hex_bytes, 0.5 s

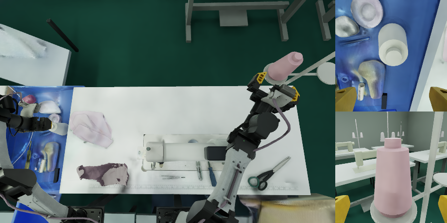R 351 569 225, 53 -9 84, 85 0 -53, 93. L -630 835 118, 2 100 0, 100 -2 9, 73. Camera 928, -3 98 22, 100 3 0

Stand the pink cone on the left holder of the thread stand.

84380B74A800800800021800800800800800800376
